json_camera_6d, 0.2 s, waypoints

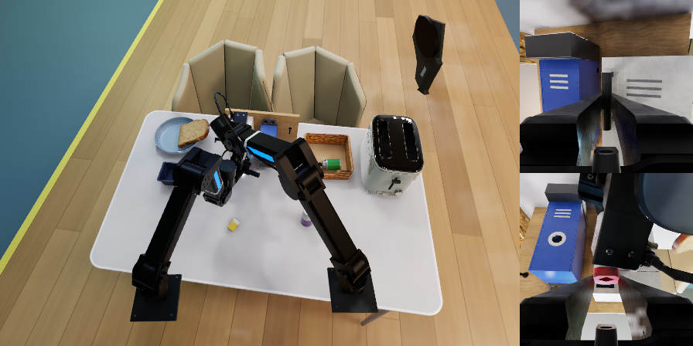R -59 -119 1105, 11 -15 98, -99 -8 10, 28. L -49 -63 1214, 42 -59 70, -90 -35 25, 11. Camera 1101, -3 -53 -84
{"right": {"position": [-0.059, -0.119, 1.105], "rotation": [-0.062, 0.985, 0.163, -0.992, -0.079, 0.102], "gripper": 0.028}, "left": {"position": [-0.049, -0.063, 1.214], "rotation": [-0.098, 0.732, 0.674, -0.904, -0.348, 0.247], "gripper": 0.011}}

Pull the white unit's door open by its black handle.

{"right": {"position": [-0.057, -0.126, 1.108], "rotation": [-0.075, 0.981, 0.180, -0.991, -0.094, 0.095], "gripper": 0.000}, "left": {"position": [-0.049, -0.060, 1.215], "rotation": [-0.099, 0.736, 0.669, -0.904, -0.347, 0.248], "gripper": 0.000}}
